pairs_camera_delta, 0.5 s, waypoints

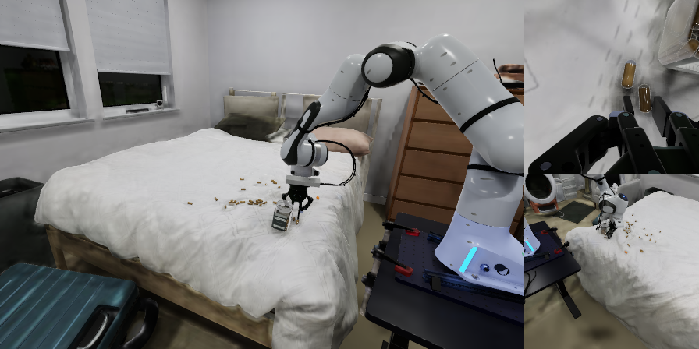R 140 175 1103, -11 99 13, -98 -12 12, 25. Camera 564, 4 -94 -35

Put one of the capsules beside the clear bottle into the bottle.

position x=-6 y=+9 z=+3 rotation rx=+0.8 ry=-0.3 rz=+0.4 grip=-9
